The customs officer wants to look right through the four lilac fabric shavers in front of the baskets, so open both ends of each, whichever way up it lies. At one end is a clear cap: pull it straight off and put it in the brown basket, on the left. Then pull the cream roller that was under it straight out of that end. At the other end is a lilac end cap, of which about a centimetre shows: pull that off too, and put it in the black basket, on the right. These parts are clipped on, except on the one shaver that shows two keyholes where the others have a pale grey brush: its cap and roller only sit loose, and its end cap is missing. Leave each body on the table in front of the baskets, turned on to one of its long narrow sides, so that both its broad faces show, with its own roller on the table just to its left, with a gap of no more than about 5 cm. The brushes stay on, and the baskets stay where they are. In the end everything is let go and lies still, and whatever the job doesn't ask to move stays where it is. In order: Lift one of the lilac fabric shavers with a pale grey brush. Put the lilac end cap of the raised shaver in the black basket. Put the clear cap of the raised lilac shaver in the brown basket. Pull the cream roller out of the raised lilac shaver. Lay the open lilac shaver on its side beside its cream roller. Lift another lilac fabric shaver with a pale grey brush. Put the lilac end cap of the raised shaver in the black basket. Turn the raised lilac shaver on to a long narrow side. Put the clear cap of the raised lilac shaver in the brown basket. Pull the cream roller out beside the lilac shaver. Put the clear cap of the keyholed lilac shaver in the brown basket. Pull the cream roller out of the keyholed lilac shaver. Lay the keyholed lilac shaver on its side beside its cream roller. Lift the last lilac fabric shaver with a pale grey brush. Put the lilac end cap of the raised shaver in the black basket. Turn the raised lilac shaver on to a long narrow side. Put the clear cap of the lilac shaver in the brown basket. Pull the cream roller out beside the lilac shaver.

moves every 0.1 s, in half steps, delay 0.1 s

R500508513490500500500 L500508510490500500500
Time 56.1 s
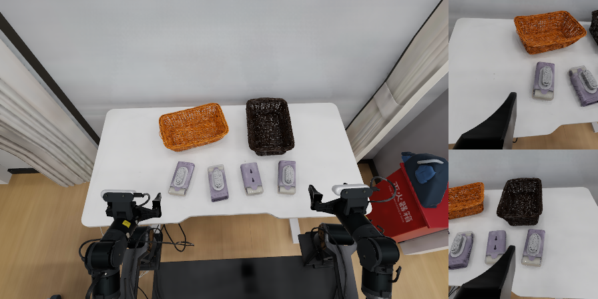C559 R580670325488550586599506511100 L439680319508558581600493495100

R503516526480500500500 L499514521480500500500
R502524542467500503500 L499522537469500499500
R504524553461500503500 L499524547463500499500
R504522560460500504500 L501522553462500497500
R507520563458500502500 L501520556462500497500
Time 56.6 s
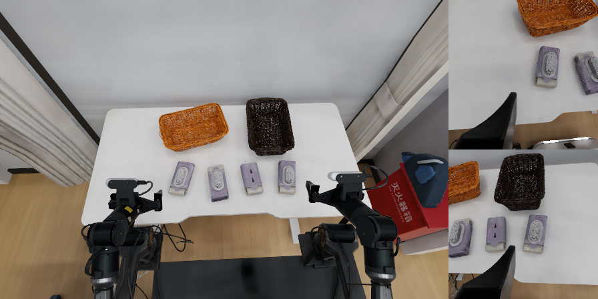C559 R580676331486567573599510509100 L439686323508574567600492497100

R507518561463500501500 L506522559463502499500
R506518556466498502500 L507528561462502500500
R501512543474498503500 L510542561465502504500
R500506533481498502500 L517552560469504506500
R499502524488500501500 L520544551478506505500
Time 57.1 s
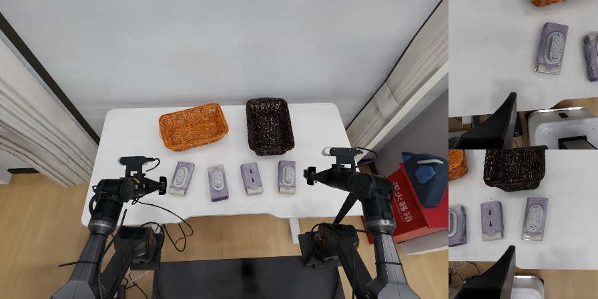C559 R582681341486584552599513505100 L440693333509591540600491497100

R498498514 L523546548482506506500
R499496508 L527554547485510507500
R502496506 L530560550485510507500
R502496506 L532562551486510508500
R501496504 L534562552486512508500
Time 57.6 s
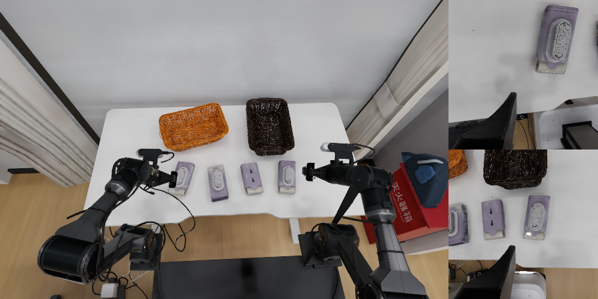C559 R581682342485586549599515504100 L446707342506598521600496491100

R501496504 L532560551488512507500
R502496503 L523538538492508503500
L520534532494506502500
L521532529494506502500
L521534529492508503500
